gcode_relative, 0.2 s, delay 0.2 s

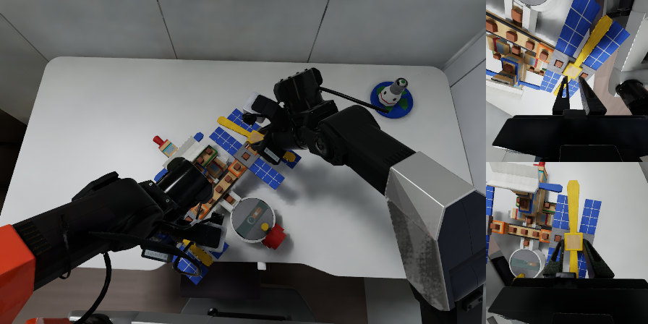R 421 8 133, 23 53 -81, 91 -41 0, 31. L 212 161 131, 0 1 -100, -99 13 0, 19. Camera 178 23 690, 32 2 -95, 8 -100 0

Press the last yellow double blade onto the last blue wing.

T1 G91 G1 X-0.6 Y0.9 Z-9.0 A-1.4 B0.2 C-4.5 S19.2
T2 G91 G1 X0.0 Y0.0 Z0.0 A0.0 B0.0 C0.0 S19.1
